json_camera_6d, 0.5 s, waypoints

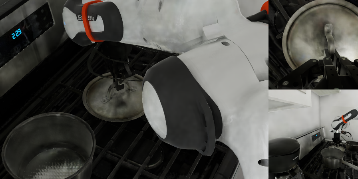R -41 -14 1066, 0 73 68, 51 59 -63, 10. Camera 801, 0 -73 -68
{"arm": {"position": [-0.041, -0.014, 1.066], "rotation": [0.861, -0.348, 0.371, 0.508, 0.585, -0.632], "gripper": 0.010}}

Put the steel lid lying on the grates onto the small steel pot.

{"arm": {"position": [-0.042, -0.086, 1.005], "rotation": [0.861, -0.350, 0.370, 0.509, 0.590, -0.626], "gripper": 0.000}}
